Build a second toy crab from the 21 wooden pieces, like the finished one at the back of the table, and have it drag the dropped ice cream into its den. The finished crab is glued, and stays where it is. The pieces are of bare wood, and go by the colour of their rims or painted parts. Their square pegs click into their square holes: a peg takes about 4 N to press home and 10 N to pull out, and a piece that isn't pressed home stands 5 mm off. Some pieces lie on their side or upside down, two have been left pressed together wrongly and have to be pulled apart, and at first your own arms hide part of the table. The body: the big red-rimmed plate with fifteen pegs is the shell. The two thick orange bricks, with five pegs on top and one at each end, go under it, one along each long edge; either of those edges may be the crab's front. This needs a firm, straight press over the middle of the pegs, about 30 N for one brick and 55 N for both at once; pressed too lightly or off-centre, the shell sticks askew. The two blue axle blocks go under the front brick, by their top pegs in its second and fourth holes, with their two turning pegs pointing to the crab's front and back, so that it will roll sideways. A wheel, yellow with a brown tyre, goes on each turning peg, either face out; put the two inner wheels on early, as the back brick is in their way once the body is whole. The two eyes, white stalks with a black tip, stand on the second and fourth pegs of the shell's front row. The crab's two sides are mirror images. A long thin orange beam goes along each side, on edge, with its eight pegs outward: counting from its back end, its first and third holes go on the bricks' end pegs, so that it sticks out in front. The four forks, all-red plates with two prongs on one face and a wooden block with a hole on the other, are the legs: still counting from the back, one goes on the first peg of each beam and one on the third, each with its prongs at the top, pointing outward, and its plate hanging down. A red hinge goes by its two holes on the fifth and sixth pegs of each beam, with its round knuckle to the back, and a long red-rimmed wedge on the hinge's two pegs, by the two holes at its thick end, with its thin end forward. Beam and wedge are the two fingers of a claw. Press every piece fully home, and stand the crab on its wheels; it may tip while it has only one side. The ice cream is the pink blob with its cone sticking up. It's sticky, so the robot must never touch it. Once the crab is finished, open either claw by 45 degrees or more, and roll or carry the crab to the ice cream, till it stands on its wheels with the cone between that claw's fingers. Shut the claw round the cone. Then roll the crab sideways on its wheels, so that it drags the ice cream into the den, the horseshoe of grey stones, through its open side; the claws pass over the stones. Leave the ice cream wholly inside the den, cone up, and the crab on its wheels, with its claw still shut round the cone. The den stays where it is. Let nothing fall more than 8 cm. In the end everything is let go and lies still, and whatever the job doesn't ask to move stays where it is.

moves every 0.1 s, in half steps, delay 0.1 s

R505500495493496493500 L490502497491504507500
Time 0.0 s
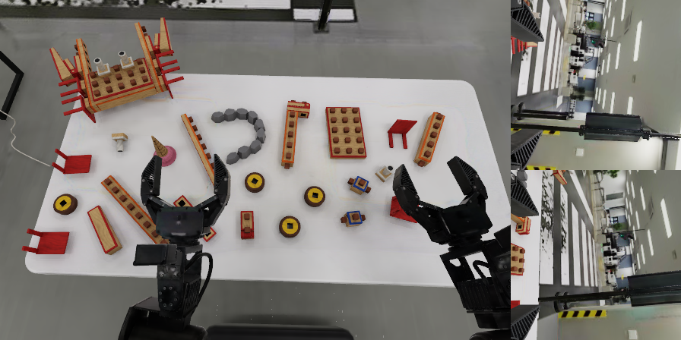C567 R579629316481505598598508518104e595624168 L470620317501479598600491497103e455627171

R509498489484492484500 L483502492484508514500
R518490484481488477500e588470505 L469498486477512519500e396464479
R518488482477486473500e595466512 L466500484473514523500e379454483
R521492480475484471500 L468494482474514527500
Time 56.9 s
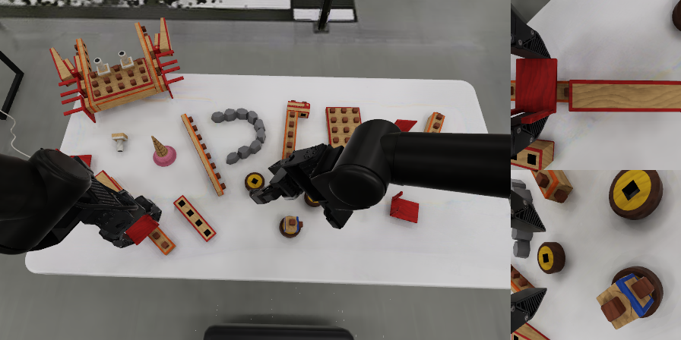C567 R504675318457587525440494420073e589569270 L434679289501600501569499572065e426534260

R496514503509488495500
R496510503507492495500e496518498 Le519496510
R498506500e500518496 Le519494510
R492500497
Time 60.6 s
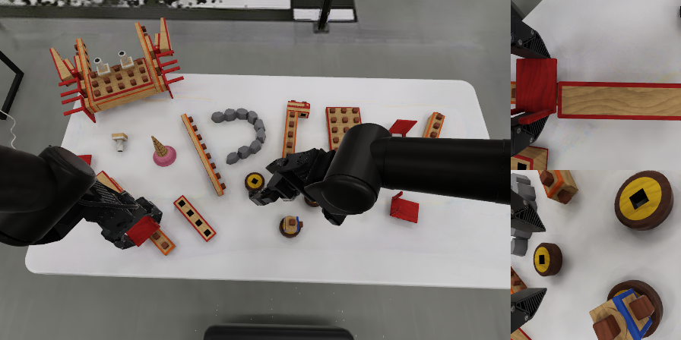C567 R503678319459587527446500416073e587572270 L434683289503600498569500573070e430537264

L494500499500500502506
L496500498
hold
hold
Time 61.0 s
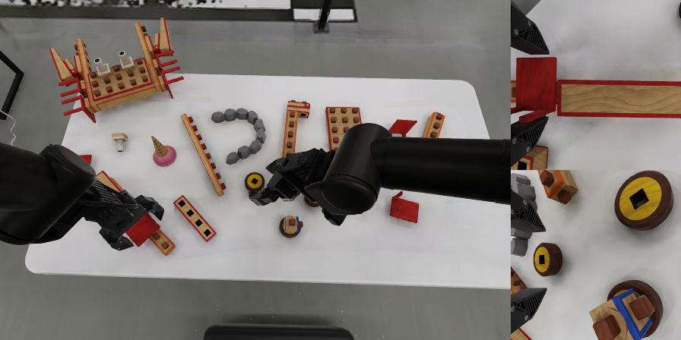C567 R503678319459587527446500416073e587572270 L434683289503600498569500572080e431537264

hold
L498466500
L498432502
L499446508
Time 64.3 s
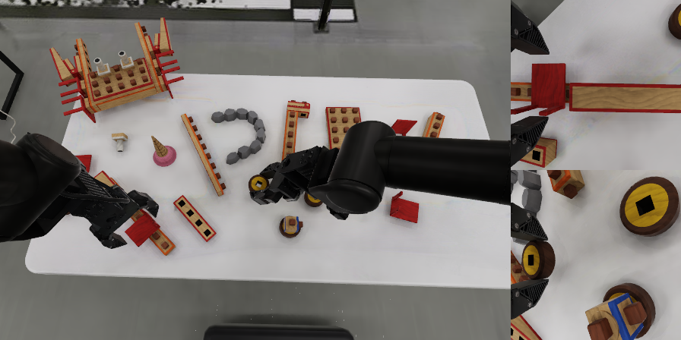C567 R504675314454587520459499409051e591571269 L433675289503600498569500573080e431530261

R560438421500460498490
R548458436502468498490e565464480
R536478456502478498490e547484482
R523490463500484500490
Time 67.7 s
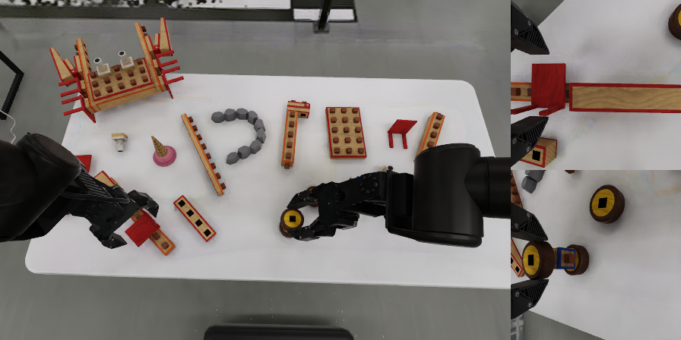C567 R520667292449586502498501400051e613561263 L433675289503600498569500573080e431530261

R509516493
R509516491
R511516491
R511516491
R511516491
R511516491
R511516491
R511516491
R511516491
R511516491
R511516491
R511516491
R513508492
R515500492
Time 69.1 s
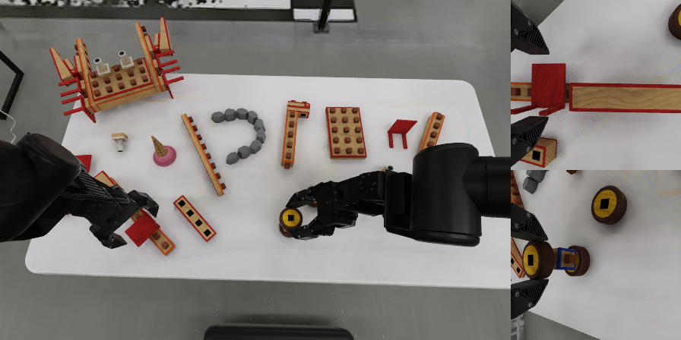C567 R520668292449586502498501400051e612561263 L433675289503600498569500573080e431530261

R513502494
R506504499
R500506498
R500508498
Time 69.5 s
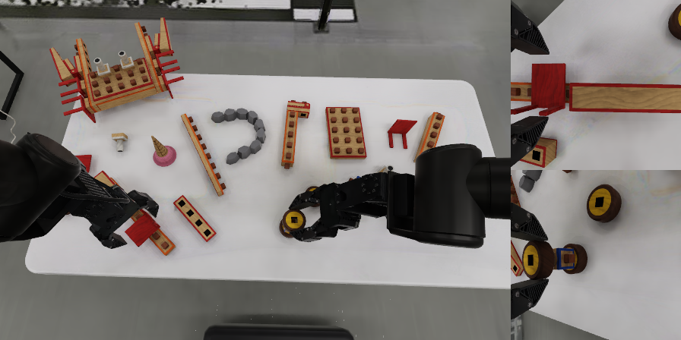C567 R521668291450587501498501400051e613561262 L433675289503600498569500573080e431530261

R502510500
R502512500
R500506502
hold
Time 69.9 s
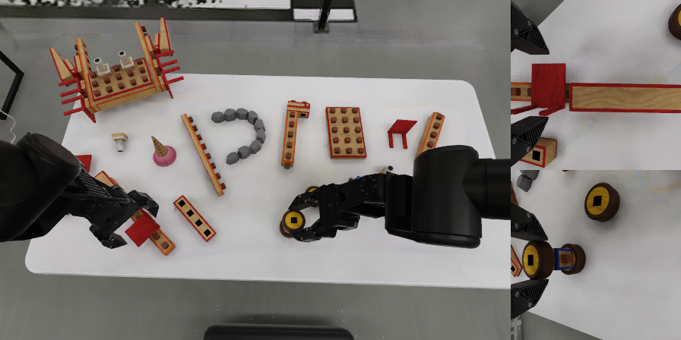C567 R521669291450587501498500400051e613562263 L433675289503600498569500573080e431530261

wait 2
R502508498
R504514497
R504512497
R507512495
R509516493496500498490
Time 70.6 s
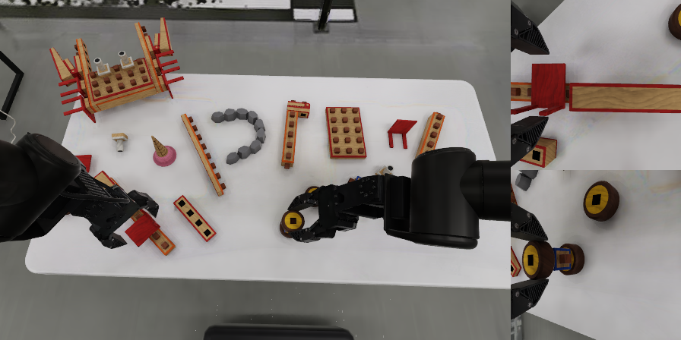C567 R521670291450586501498501400051e612562263 L433675289503600498569500573080e431530261

R509516491
R509514491
R509514491
R509514491
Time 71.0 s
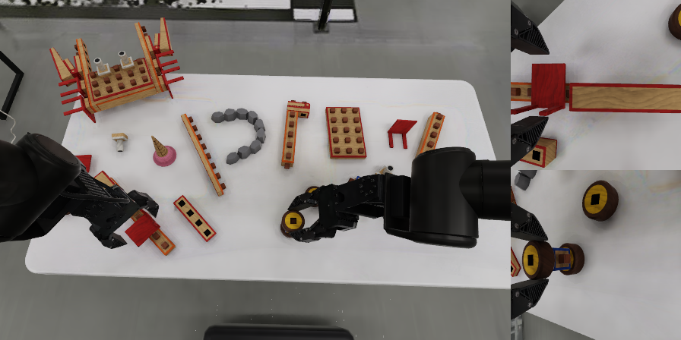C567 R521671292449586501498500400051e613562263 L433675289503600498569500573080e431530261

R509514491
R509514491
R509514491
R509514491
R509514491
R509514491
R509514491
R509514491
R509514491
R509514491
R505506495
R502498498500500498490
R526474505507496491490
R547452512514492482490
R560450524519490476490
R562464522521488474490
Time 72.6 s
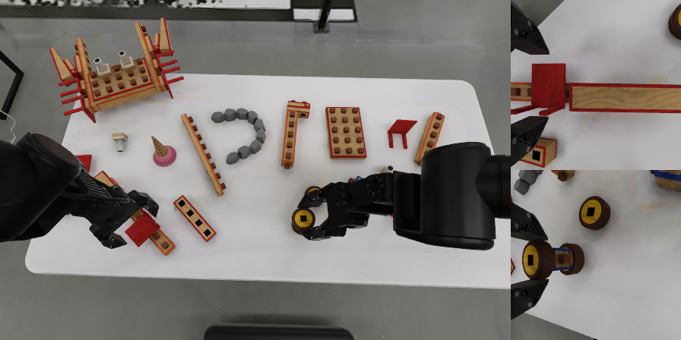C567 R528666293458591504502506400051e614556262 L433675289503600498569500573080e431530261

R546480516514492482490
R547482514512492481490
R560480518515488476490
R545482514512490481490
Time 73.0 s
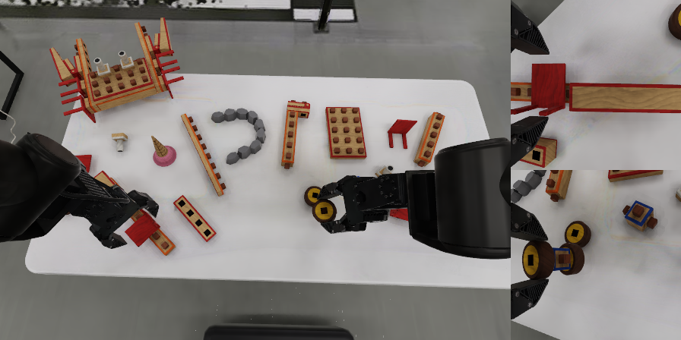C567 R540662296472595512511516402051e614548261 L433675289503600498569500573080e431530261

R545482514512490481490
R559482515515488474490
R545484514513492479490
R545484514512492481490
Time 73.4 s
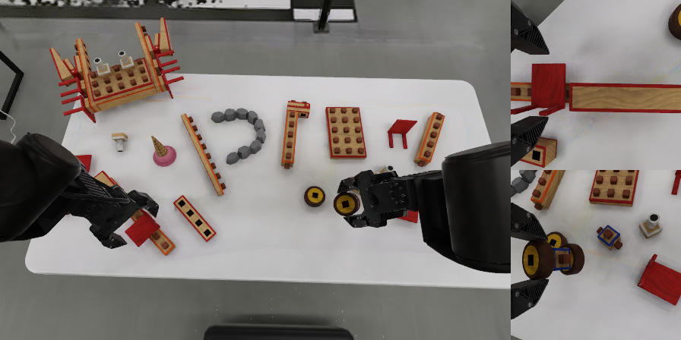C567 R550659299486597520521523405051e613542261 L433675289503600498569500573080e431530261

R561482516515488476490
R547484512511490479490
R545484512511490479490
R558482517515488474490e490480499
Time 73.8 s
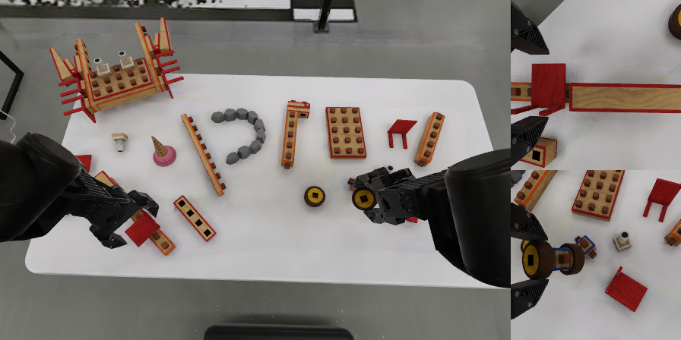C567 R561656302499596528531527409051e611537260 L433675289503600498569500573080e431530261

R547486512512492481490e494488497
R545490510510492481490
R560488518514488471490
R547490512509492479490
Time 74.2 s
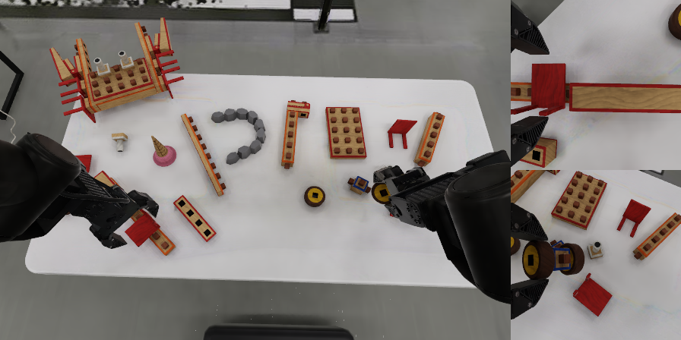C567 R572653305512592537541529414051e609534261 L433675289503600498569500573080e431530261

R547502510507492479490
R560512518510490471490
R547514510507492477490
R545522510505494478490
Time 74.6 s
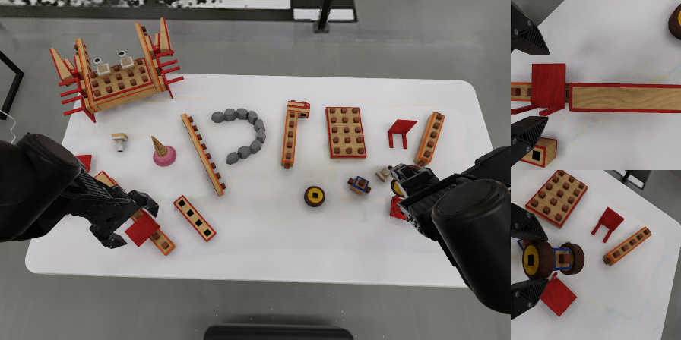C567 R582654308526586544551526418051e603534263 L433675289503600498569500573080e431530261

R555528515507492475490
R549528510507494477490
R551530508505494476490
R557532515505492472490
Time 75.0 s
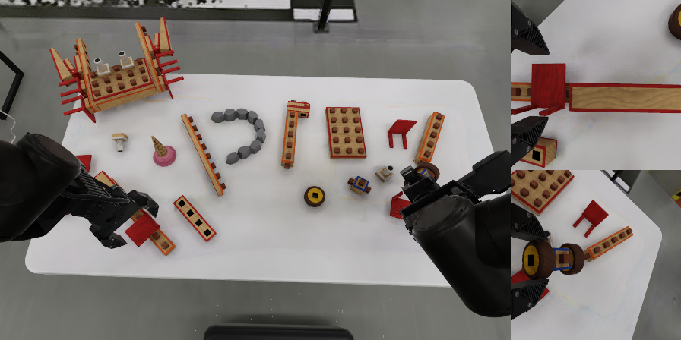C567 R592659311537579550559521422051e597540267 L433675289503600498569500573080e431530261

R551530510505494474490
R549532508505494474490
R557534513505494472490
R551532508503496476490
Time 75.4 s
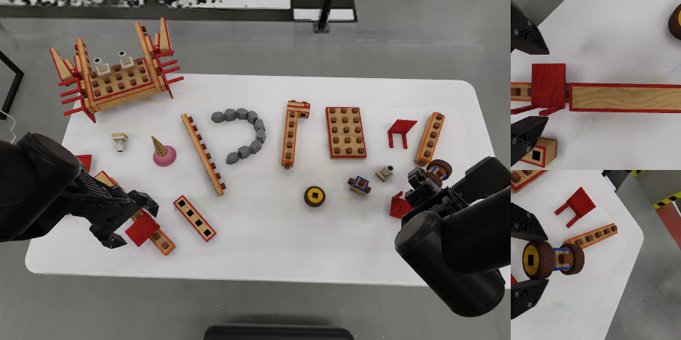C567 R603665314548568555566513426051e591550270 L433675289503600498569500573080e431530261

R543528509503496478490
R539524511505496478490
R537522507504496480490
R530518506502496486490
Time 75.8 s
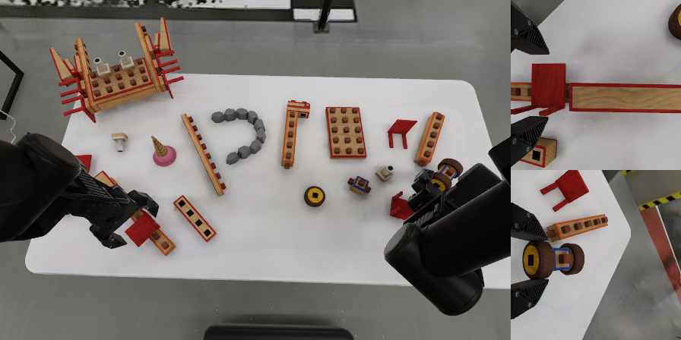C567 R612670316557558558569505428051e586561271 L433675289503600498569500573080e431530261

R524514505501498488490
R514514504501498492490
R504516500
R502514500
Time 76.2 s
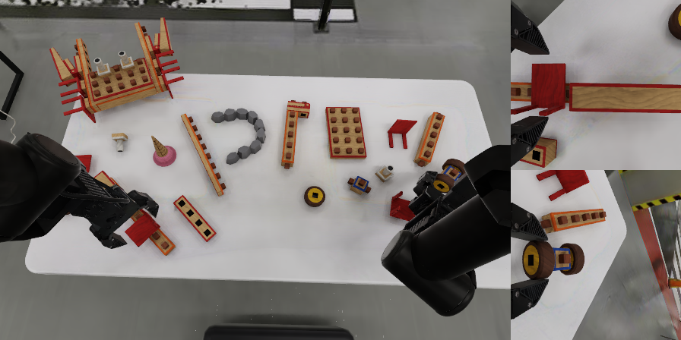C567 R616673317559554560571500429051e584567271 L433675289503600498569500573080e431530261

R502514502e511518495
R502514502e511520495
R506516499500502498490
R500510500
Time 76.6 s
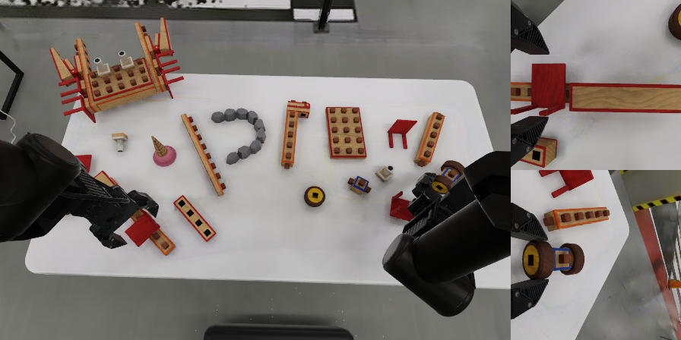C567 R617676317560553560571500430051e585570271 L433675289503600498569500573080e431530261

R498504500
hold
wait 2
R500504502
R498510502504500500490
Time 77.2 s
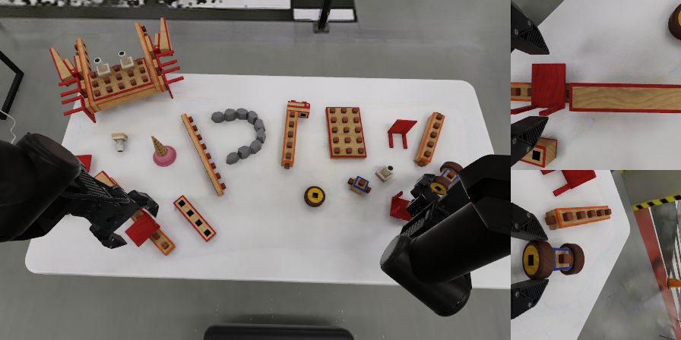C567 R617677317560553560571499429051e584572270 L433675289503600498569500573080e431530261

R498514500
R499516496
R498512500
R498508500
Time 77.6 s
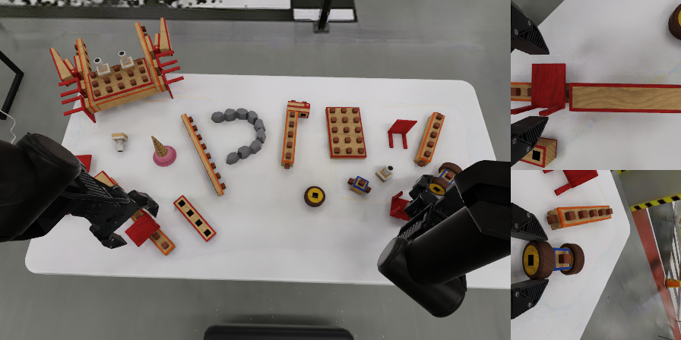C567 R617679317560552561571500429051e584575270 L433675289503600498569500573080e431530261

R498504500e510502499
Re510500499
hold
hold
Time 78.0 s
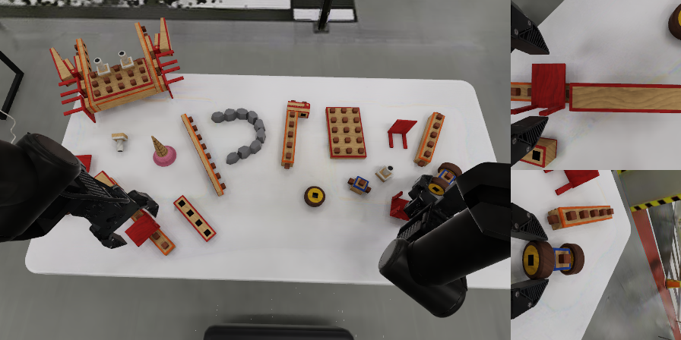C567 R617680317560552561571501430051e585575269 L433675289503600498569500573080e431530261

hold
R498500500500500502516
R498500500500500502516
R500500500500500500514
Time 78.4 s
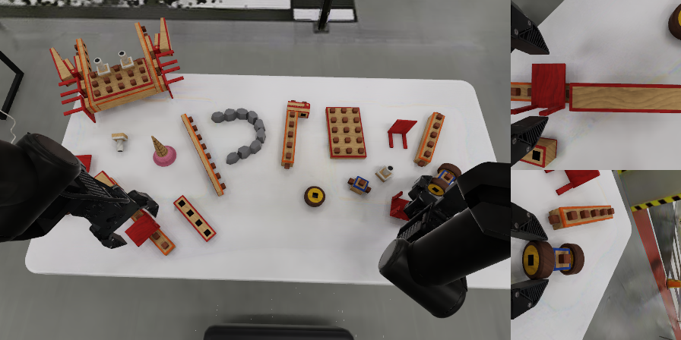C567 R617680317560552561571501429056e586575269 L433675289503600498569500573080e431530261

R498500500500500500506
hold
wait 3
R480482481
R462464463
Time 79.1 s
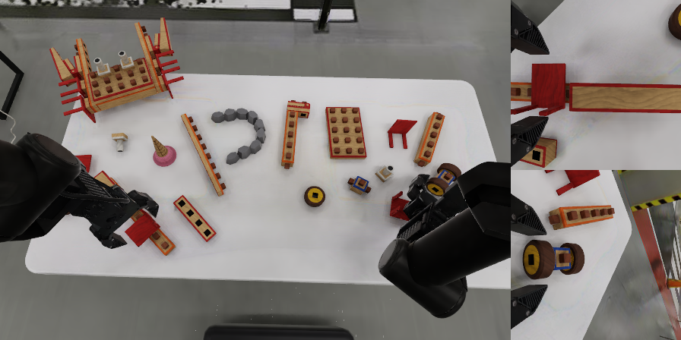C567 R616679316560552561571501429065e586574270 L433675289503600498569500573080e431530261

R458452468499504512500
R466446486499508522500
R473454503502512531500
R471476504501514536500
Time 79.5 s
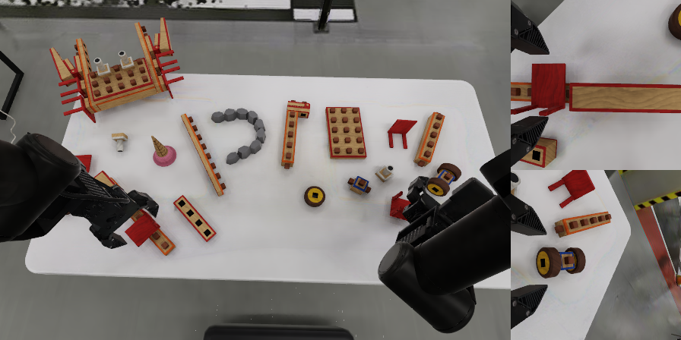C567 R609670311556558558568508427065e590566270 L433675289503600498569500573080e431530261

R473484503501516538500
R473484505501516538500
R471484504501516538496e549454482
R471484506503516539500e545456479
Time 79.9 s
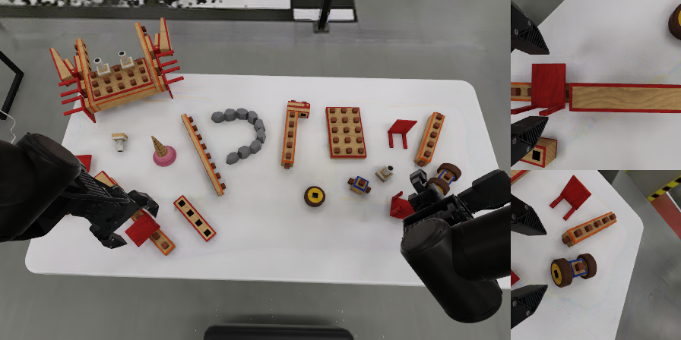C567 R603667312545572553555524420065e604556267 L433675289503600498569500573080e431530261

R470482510503516537500
R473484507501516536500
R471486504501516538500
R473486505499518538500
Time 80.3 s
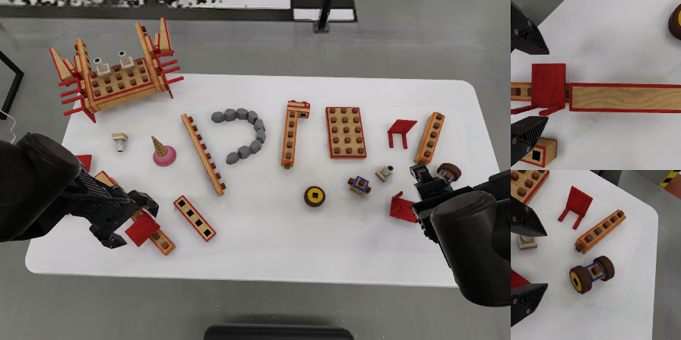C567 R597665313530581550538538416062e614550261 L433675289503600498569500573080e431530261

R473488505498518536500
R473490507498518536500
R473494505496520536500
R475494507496520536500
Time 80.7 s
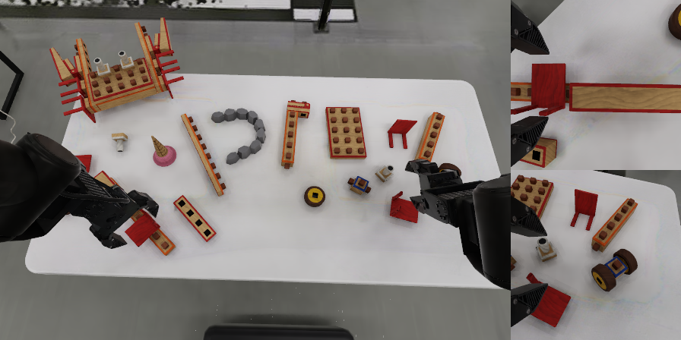C567 R591663313513588545516543411062e624548254 L433675289503600498569500573080e431530261

R473496509494520535494
R475502503492522535494
R473504505492520535495
R475506505490520533500
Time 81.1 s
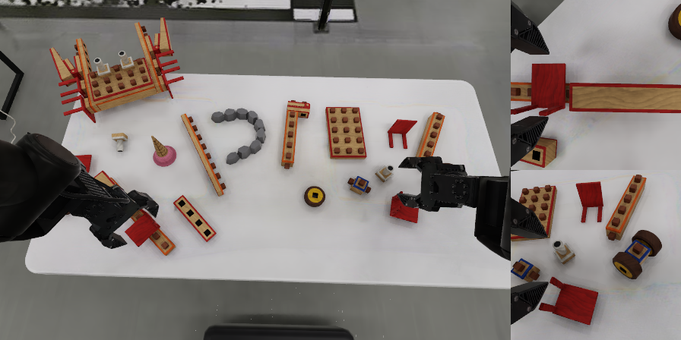C567 R585663314496592540493540408058e631550248 L433675289503600498569500573080e431530261

R477510505488522533500
R473514505488520533500
R475520505486520532500
R475522505484522532500
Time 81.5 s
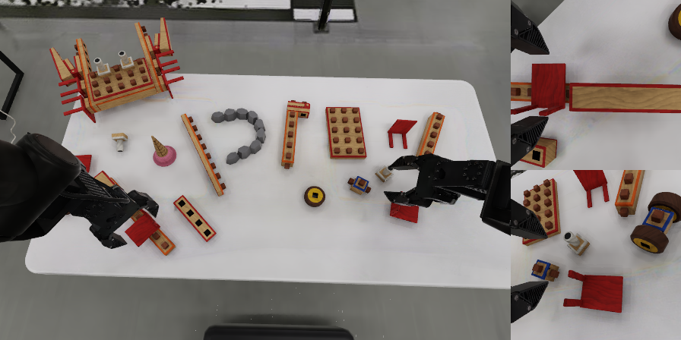C567 R578665315479592534472527408057e634554245 L433675289503600498569500573080e431530261

R479524505484520528500
R481524504487516525500
R486520502490514519500
R490518501492510513500
